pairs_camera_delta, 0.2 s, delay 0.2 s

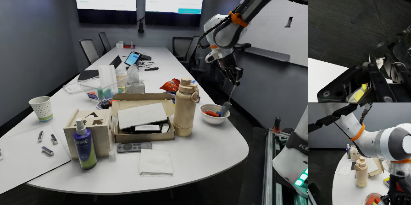R 428 -101 800, 51 79 33, 28 22 -94, 20. Camera 447, 2 -90 -44

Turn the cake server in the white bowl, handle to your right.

position x=+0 y=+0 z=-2 rotation rx=+0.0 ry=+0.1 rz=+0.2 grip=+30
